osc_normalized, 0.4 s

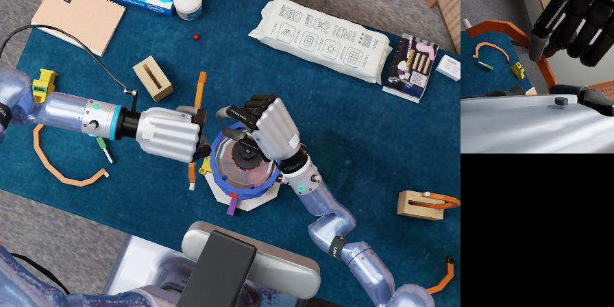R 414 65 405, -22 92 -33, 39 39 83, 29, tips -23 82 133, -28 128 133, -29 84 76, -47 87 73, -63 88 64. L 375 110 402, 19 -21 -96, -11 -98 19, 12, tips 31 93 129, 37 124 129, 36 85 76, 53 87 71, 71 91 66. Camera 214 -22 1363, 16 6 -99, 35 -94 0

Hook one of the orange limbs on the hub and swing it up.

[0.000, 0.002, -0.006, 0.006, 0.002, 0.001, 0.47, 0.000, 0.000, 0.000, 0.000, 0.000, 0.000, 0.000, 0.000, 0.000, 0.000, 0.000, 0.000, 0.000, 0.000, 0.000, -0.001, -0.004, 0.004, -0.002, -0.004, -0.003, 1.00, 0.000, 0.000, 0.000, 0.000, 0.000, 0.000, 0.000, 0.000, 0.000, 0.000, 0.000, 0.000, 0.000, 0.000, 0.000]
